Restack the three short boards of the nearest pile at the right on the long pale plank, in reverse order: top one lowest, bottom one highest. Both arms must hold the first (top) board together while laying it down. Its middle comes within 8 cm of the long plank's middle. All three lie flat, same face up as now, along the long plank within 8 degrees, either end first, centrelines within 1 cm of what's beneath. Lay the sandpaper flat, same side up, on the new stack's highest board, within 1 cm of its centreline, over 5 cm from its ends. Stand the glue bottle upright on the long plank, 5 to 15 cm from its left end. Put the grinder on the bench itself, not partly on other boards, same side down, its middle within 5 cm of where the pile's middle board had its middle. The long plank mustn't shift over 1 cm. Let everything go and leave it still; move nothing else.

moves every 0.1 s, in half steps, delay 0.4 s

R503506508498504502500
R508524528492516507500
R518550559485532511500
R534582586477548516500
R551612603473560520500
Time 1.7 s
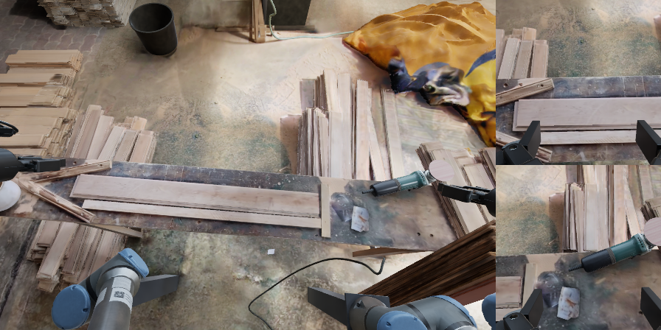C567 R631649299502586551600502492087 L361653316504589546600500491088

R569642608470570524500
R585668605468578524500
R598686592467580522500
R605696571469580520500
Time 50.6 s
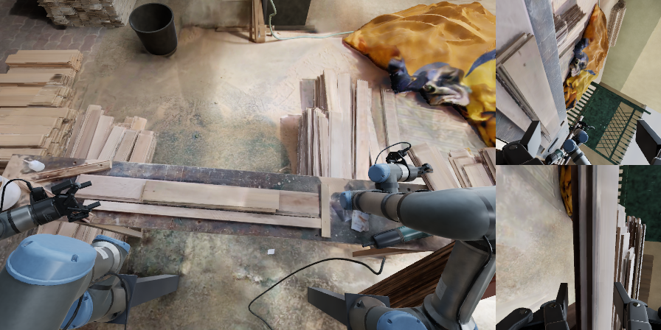C567 R696748348590539517538408511044 L369702308577537552503416555087

R504492502
R502486502
R508472503
R512460505
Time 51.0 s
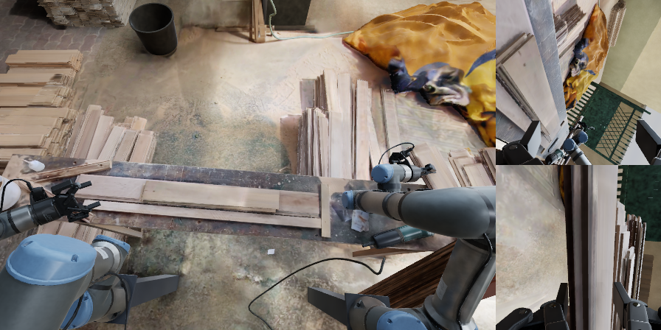C567 R699748347590539517538408511044 L369702308577537552503416555087

R516452505502500500484
R517450507502500500484
R510466505502500500467
R502484504500500500481
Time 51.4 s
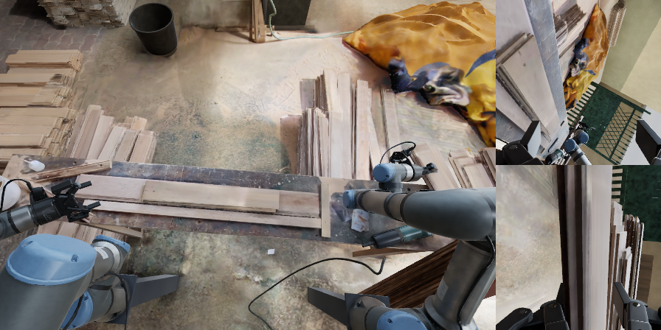C567 R700746348590539517538408512044 L369702308577537552503416555087

R496500500500500500473
R494502500500500500484
R496500500502500500484
R498498500502500500484
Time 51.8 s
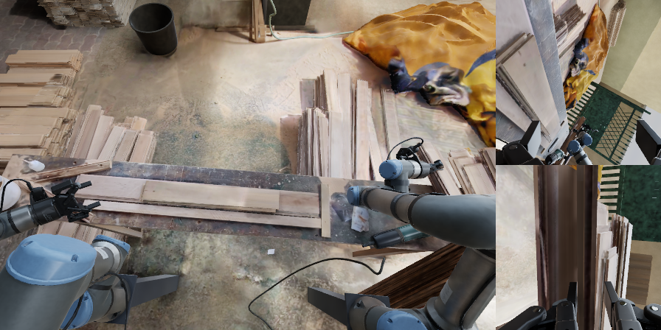C567 R702739348590539517538408511021 L369702308577537552503416555087

R500496502
R502496502
R502482502
R502468500
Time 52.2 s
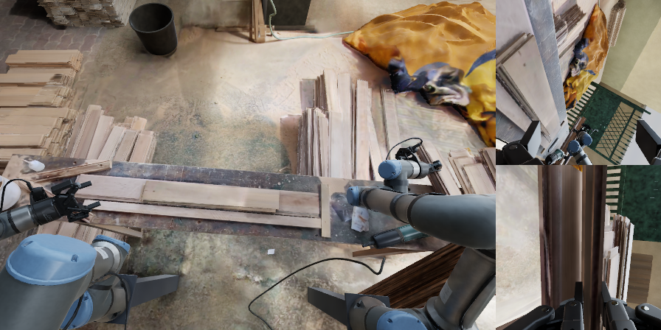C567 R701740348590539517538408511016 L369702308577537552503416555087

R504442504497500490490
R506426506495500482490
R509412513494490474490
R509410519496482474490
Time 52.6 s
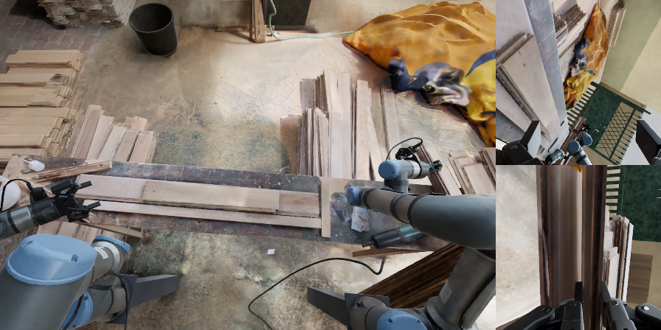C567 R701739348590539517538408511016 L369702308577537552503416555087

R512414531496470476490
R513420541497466478490
R512428553499460488490
R508434558500458494490
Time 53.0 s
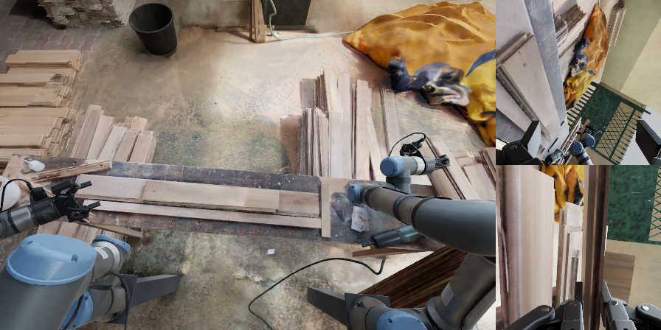C567 R702726350593530519527405515016 L369702308577537552503416555087

R505446552500462500490
R505448544502468500490
R504468524502484500490
R503482510502494500490
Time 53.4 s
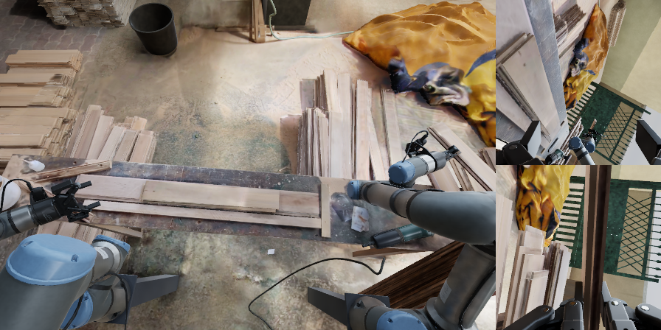C567 R704712358590520540513403520016 L369702308577537552503416555087

R502494500
R500494500
R500494500
R500494500
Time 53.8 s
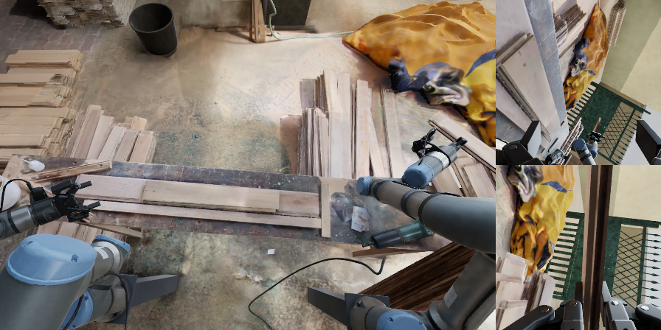C567 R705705364581520554509403522016 L369702308577537552503416555087

R500496500
hold
R494498504
R477504520500498502490
R451512541498494504490
R422522563497492508490
R393530581497490510490
R364536593495488510490
R334542601495486510490
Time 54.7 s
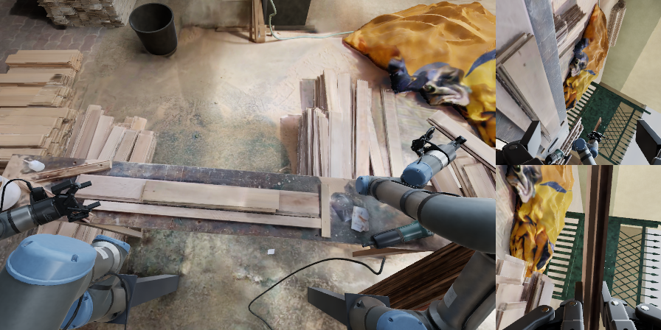C567 R703705366581520555509403522016 L369702308577537552503416555087

R306544601493484513490
R278546599493484513490
R253546589493482511490
R231548578493482509490
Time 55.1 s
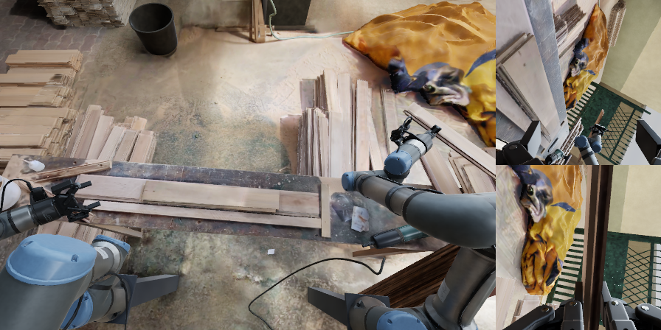C567 R682710381576526560514404525016 L369702308577537552503416555087

R209546560493482509490
R194542539492482507490
R182540511494480502490
R296526500496488500490
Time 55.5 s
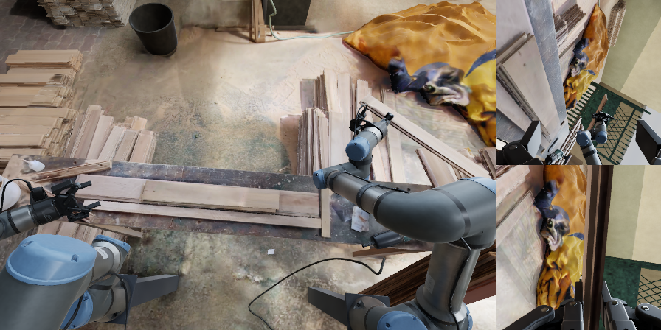C567 R641717399567534566518406531016 L369702308577537552503416555087

R292524482498488498490
R265522462498486498490
R287520464500484500490
R298518449500486498490
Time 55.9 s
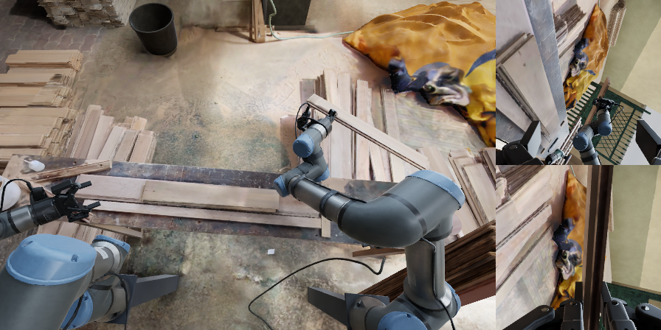C567 R587724405557539572517408536016 L369702308577537552503416555087

R272518425502484496490
R295514432502484496490
R310512419504484496490
R297510395504482496490
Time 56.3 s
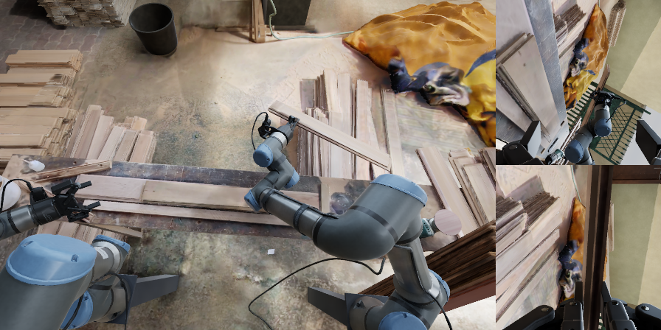C567 R550727400551540576514409538016 L369702308577537552503416555087

R315510406504484498490
R333508397506484496490
R325506377508482495490
R268504323510474495490
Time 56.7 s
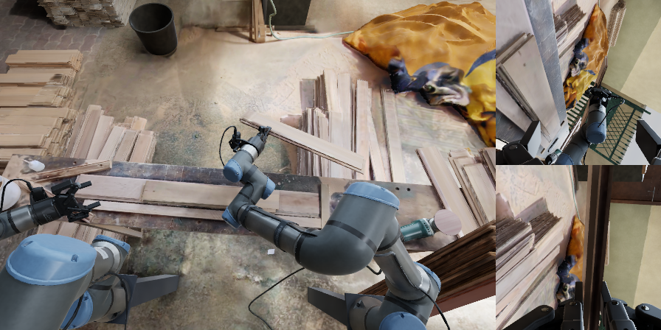C567 R513729386544538582508408538016 L369702308577537552503416555087

R296502325510474497490
R322502328510476497490
R349500336510478497490
R372498350508480497490
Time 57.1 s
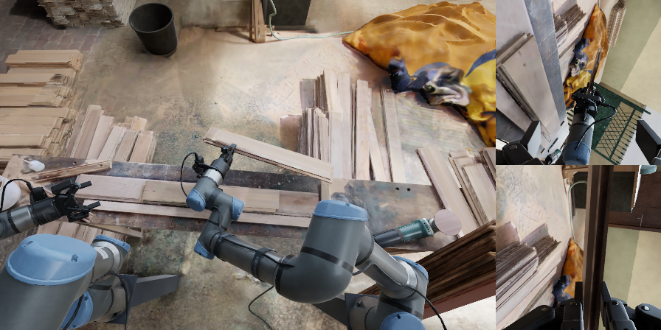C567 R476729364534533588502406535016 L369702308577537552503416555087

R397500369508482499490
R421500393506486500490
R444502420506488500490
R467502452502492498490
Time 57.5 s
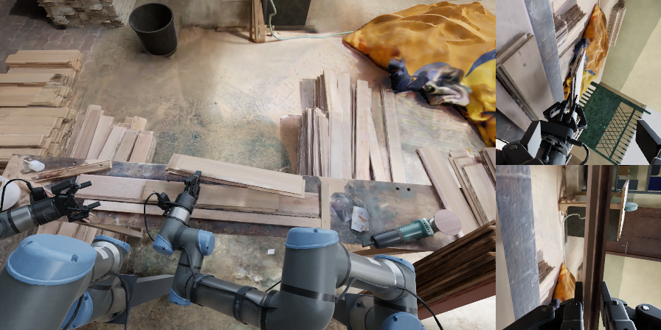C567 R444728333521528594496404529016 L369702308577537552503416555087

R487506479
R498506494
R500506498
R500506498
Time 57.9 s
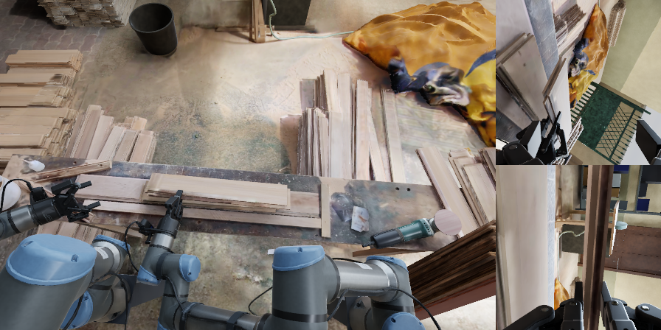C567 R430727315512524596494403525016 L369702308577537552503416555087

R500506500
R500506500
hold
hold
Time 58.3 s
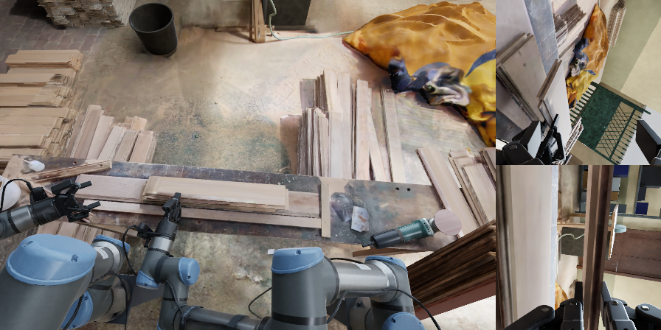C567 R429727313512524596493403525016 L369702308577537552503416555087

hold
hold
hold
R500508500498500502490
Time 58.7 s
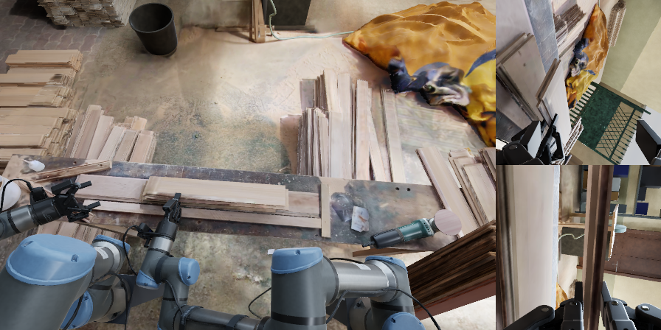C567 R429728313512524596492403525016 L369702308577537552503416555087

R502516500494502502490
R502524502492502503490
R504526504490500501490
R502524504490500503490
R504524504490500501490
R502522504490502503490
R502524506490500501490
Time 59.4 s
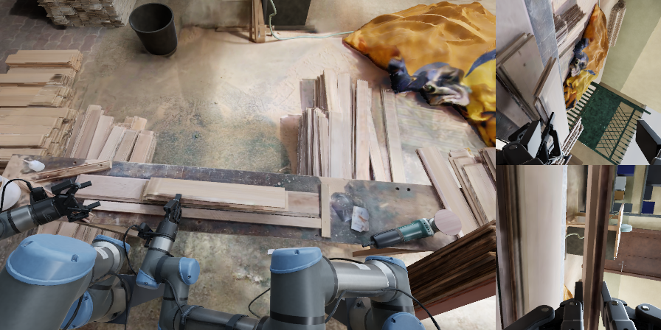C567 R429731313512528595494404528016 L369702308577537552503416555087

R502522504
R502516504
R504510502
R502506502
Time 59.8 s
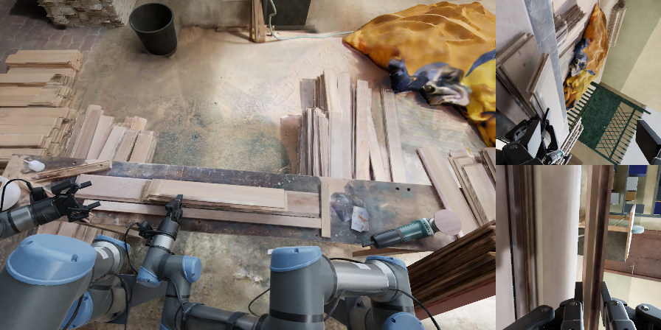C567 R430735313512534593495406534016 L369702308577537552503416555087

R502502502502500500514
R502500502500500500509
R502492506494502502518
R503486508488502505510
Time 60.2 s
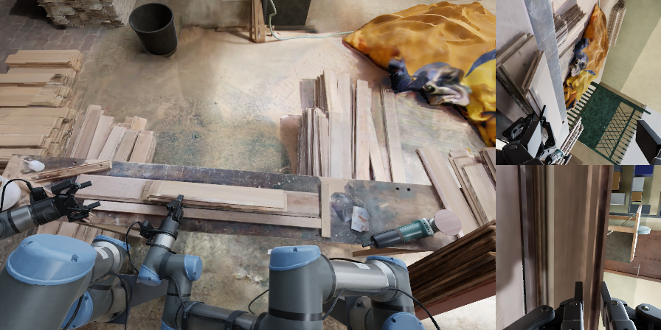C567 R430738313511536593495407536016 L369702308577537552503416555087

R501486510487504509515
R500494506485504509507
R500502504483504509508
R500502504483504509500
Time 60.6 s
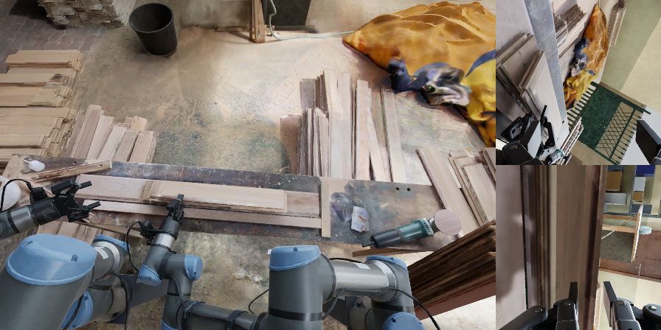C567 R430738314512537592495408538029 L369702308577537552503416555087

R500498494490502507500
R499496482
R498492472
R498494470
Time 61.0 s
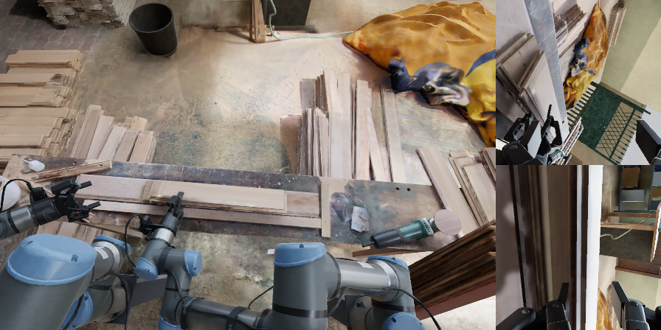C567 R430738314512547587501412547041 L369702308577537552503416555087

R498494472
R498494472
R498494472
R498496472
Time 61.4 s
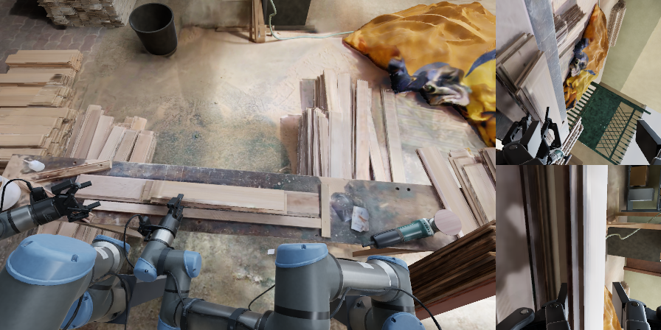C567 R430738311511550586502413550042 L369702308577537552503416555087

R500482474
R502468476
R517428483
R529402488
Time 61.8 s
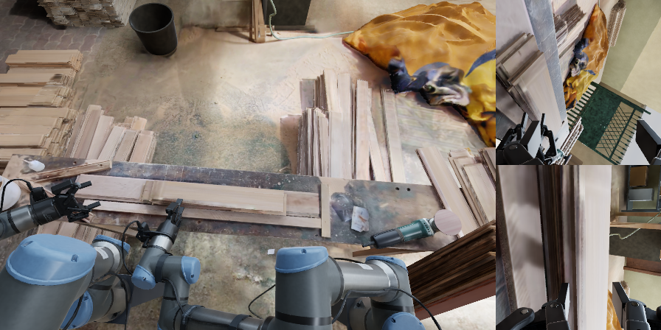C567 R430738306511550586502413550042 L369702308577537552503416555087

R550384497
R562390502
R546430503
R522468503
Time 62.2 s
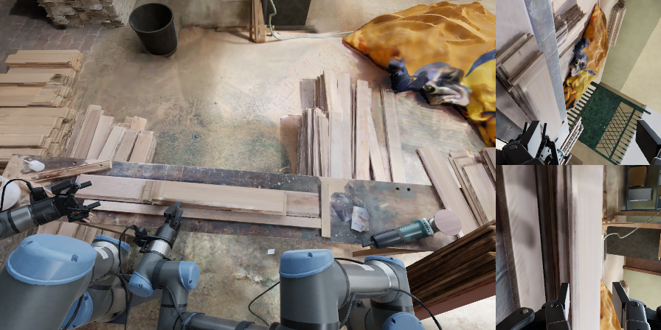C567 R431731303511550586502413550042 L369702308577537552503416555087

hold
hold
hold
R509502513
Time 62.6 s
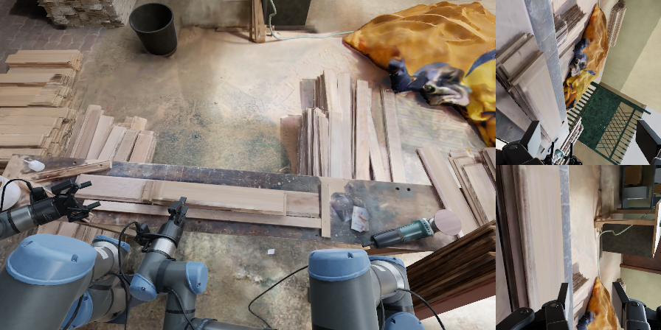C567 R440714302511550586503413550042 L369702308577537552503416555087

R531508548500508500500
R569518598500516500500
R612528647502524500500
R657544684502530500500
R703550711504538500500
R644534639502526500500
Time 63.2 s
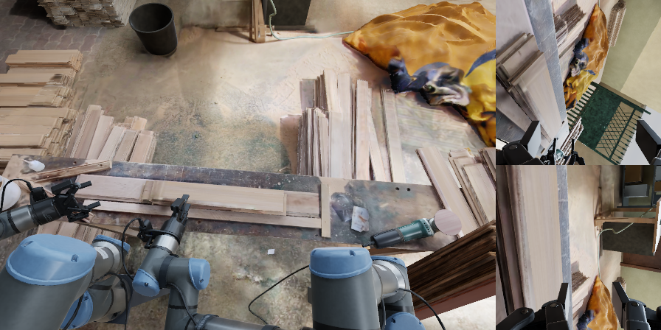C567 R443715307513550586504413550042 L369702308577537552503416555087

R676538640502530498500
R731546657502536498500
R708538638502532498500
R731542621504532498500
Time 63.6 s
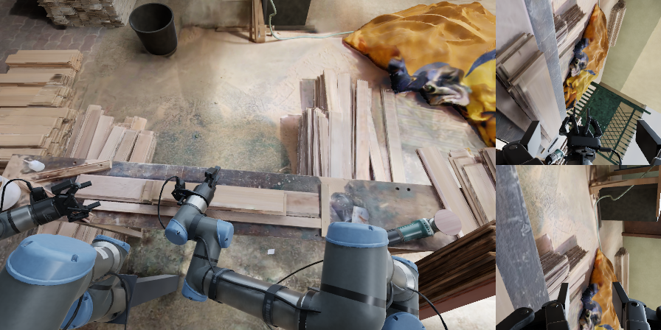C567 R472722340530549582514413547042 L369702308577537552503416555087

R784546615504540498500
R755540601502536498500
R763538570502536498500
R812544551502542498500
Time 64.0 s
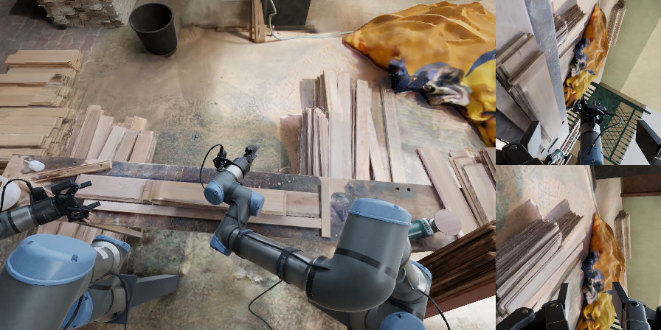C567 R507729364545548575522412542042 L369702308577537552503416555087

R779538541502538498500
R769534508502536498500
R801536480502540496500
R767532480502536496500
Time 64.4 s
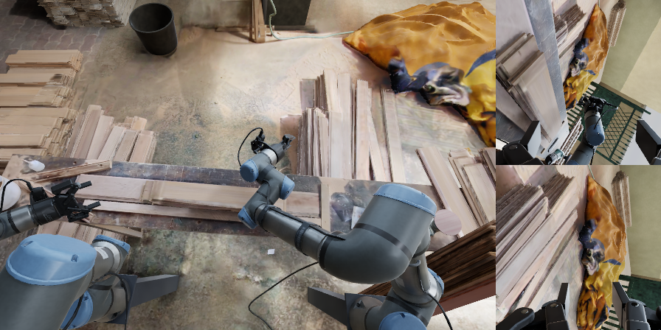C567 R555736381562546564530411535042 L369702308577537552503416555087

R747528453500534496500
R756528427500536498500
R728524431500532498500
R693520421500530498500
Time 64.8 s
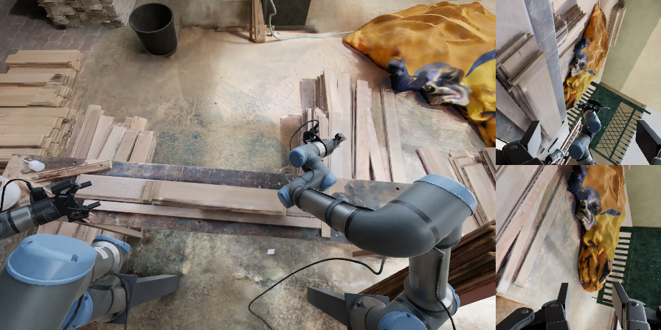C567 R611743382577544546536410525042 L369702308577537552503416555087

R692518403500530496500
R738522370500538496500
R681518384500530496500
R630514407500522498500
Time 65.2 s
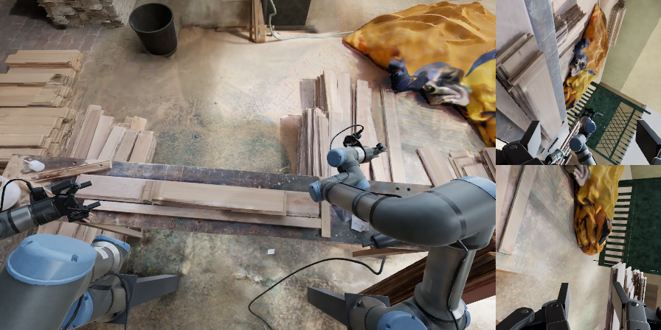C567 R652747371585543529539410517042 L369702308577537552503416555087

R576508441500514498500
R532504474
R508502493
hold
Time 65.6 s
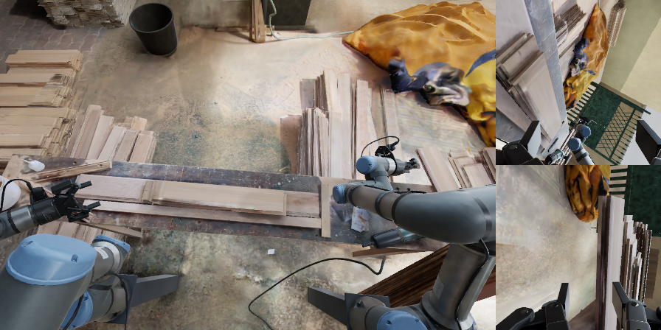C567 R687750351590541512540409509042 L369702308577537552503416555087

hold
hold
R512502497
R520502497
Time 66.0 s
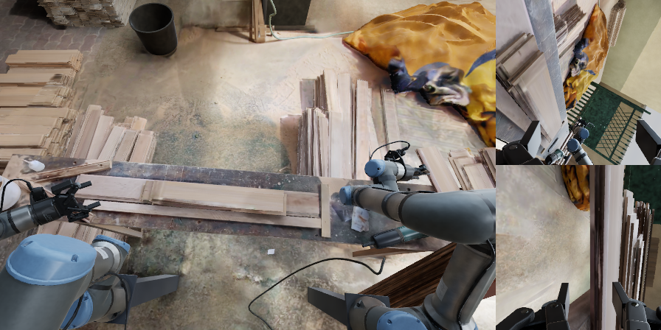C567 R694751346591540508540409507042 L369702308577537552503416555087

R528502498
R526502500
R526502500
R526502498
R526502500
R526504500
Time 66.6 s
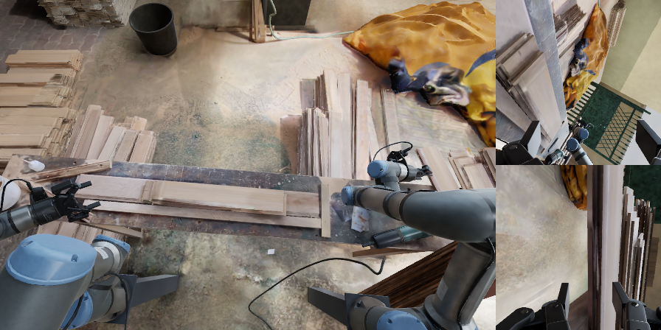C567 R698751346591540508540409507042 L369702308577537552503416555087

R526504500
R526504498
R526502500
R526502500
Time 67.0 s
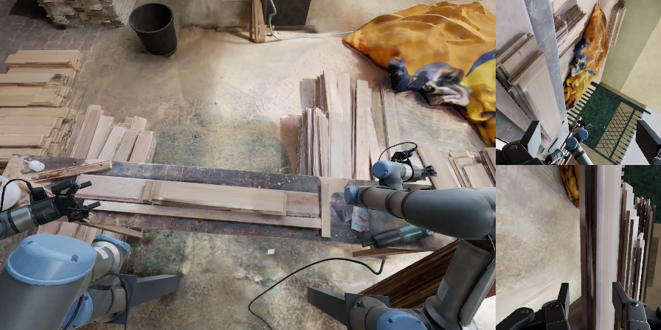C567 R702752345591540508540409507042 L369702308577537552503416555087

R520502501
R514502501
R508500501
R506500502
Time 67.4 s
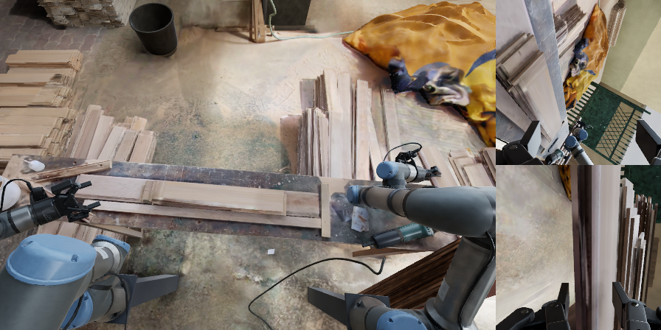C567 R707752345591540508540409507042 L369702308577537552503416555087

R502494502
R502488502
R506474502
R510464503
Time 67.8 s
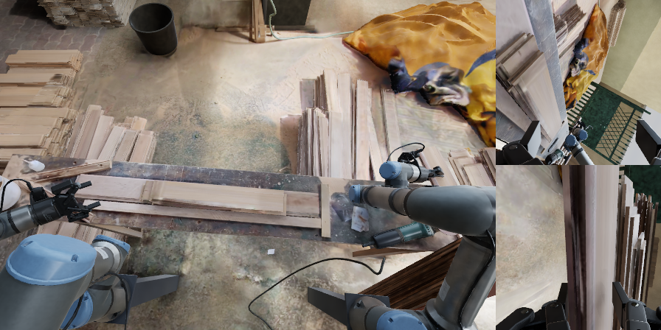C567 R710752345591540507540409507042 L369702308577537552503416555087

R514458503500500500486
R514456505500500500486
R506470504502500500469
R498486504502500500481
